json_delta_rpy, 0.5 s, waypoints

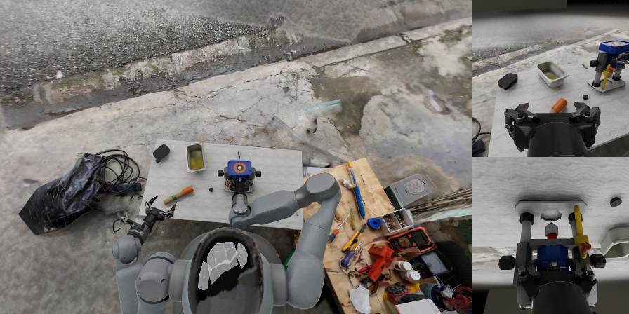R 470 -7 363, 82 5 -57, -7 100 0, 66. L 303 331 396, 80 -22 -56, -27 -96 0, 97. Camera 61 -6 1553, 39 2 -92, 8 -100 1

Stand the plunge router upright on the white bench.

{"right": {"position": {"x": -12.9, "y": -2.2, "z": -6.0}, "rotation": {"roll": 0.0, "pitch": 0.2, "yaw": -0.1}, "grip": 0.26}}
